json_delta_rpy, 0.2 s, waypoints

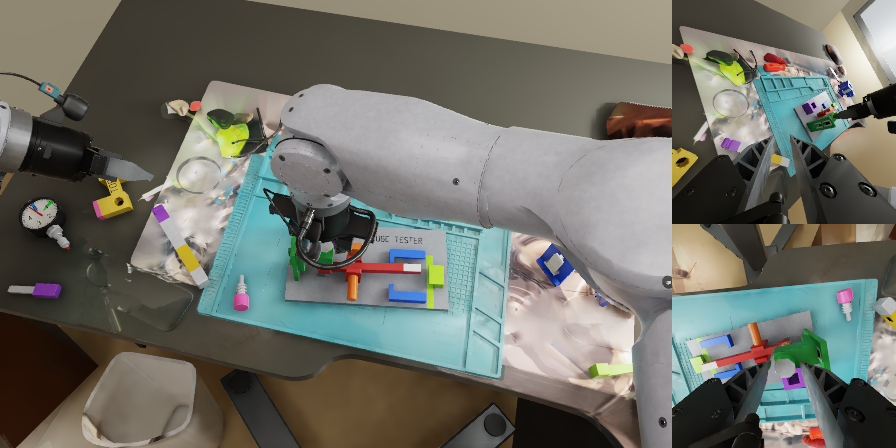R 411 108 108, 1 2 -100, 15 99 2, 33. L 446 373 167, 27 -65 -71, -41 -75 52, 19. Camera 83 40 790, 47 7 -88, 16 -99 0

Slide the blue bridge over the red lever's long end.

{"right": {"position": {"x": -1.0, "y": -0.7, "z": 10.3}, "rotation": {"roll": 0.1, "pitch": 0.2, "yaw": 0.1}, "grip": 0.42}, "left": {"position": {"x": 0.0, "y": -0.3, "z": 0.2}, "rotation": {"roll": 0.2, "pitch": 0.1, "yaw": 0.0}}}
